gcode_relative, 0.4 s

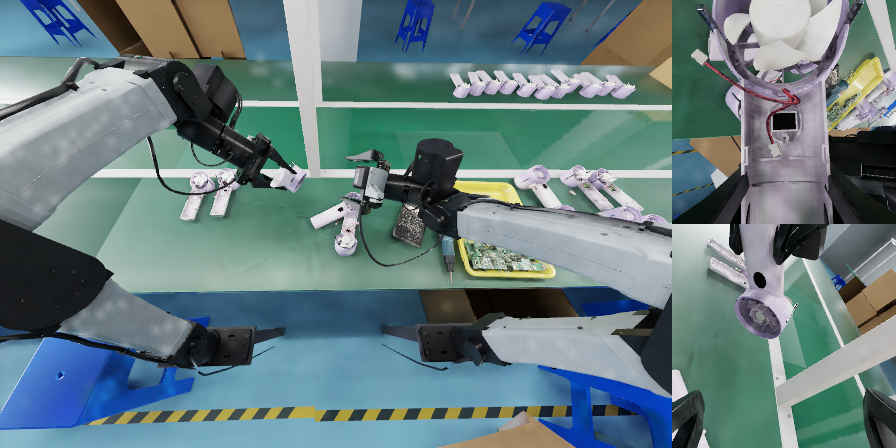R 352 -26 193, 40 88 -24, 73 -15 67, 91. L 339 116 211, -3 -71 -71, 60 -58 55, 41. Camera 51 12 545, 46 -2 -89, -1 -100 2

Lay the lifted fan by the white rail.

T1 G91 G1 X-3.0 Y1.0 Z-1.8 A-15.2 B1.2 C3.5 S91.3
T2 G91 G1 X14.1 Y42.8 Z-35.5 A13.1 B-9.3 C-5.9 S35.8
